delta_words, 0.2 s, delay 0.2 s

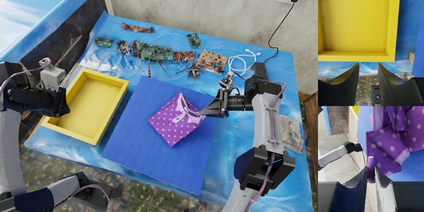R 177 593 291, -87 44 22, 46 89 6, 12. L -354 553 286, 19 83 53, 95 -1 -32, 29. Camera 814, 0 88 47, 100 0 0

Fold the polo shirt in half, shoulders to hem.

R right 13 down 24 away 28 tipaway 1 cw 1 tipleft 6 close 12 L right 0 open 1
